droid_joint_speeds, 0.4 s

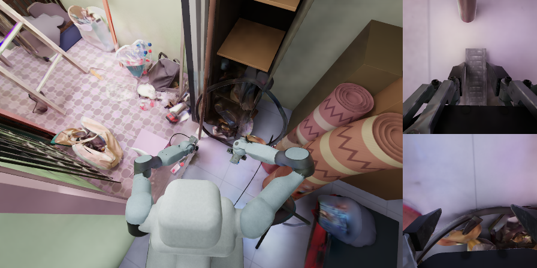R joints 26 45 -101 95 -21 3 -47, 441 -262 177, 14 -6 -99, 42 91 1, 101. L joints 16 -72 59 -53 -81 29 -18, 560 50 22, 36 -18 -91, -42 -91 1, 32. Camera 16 -29 1499, 41 2 -91, 4 -100 -1

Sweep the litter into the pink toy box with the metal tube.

[0.00, 0.00, 0.00, 0.00, 0.00, 0.00, 0.00, 0.00, -0.09, 0.09, 0.11, 0.10, -0.02, -0.04, 0.21, 0.72]
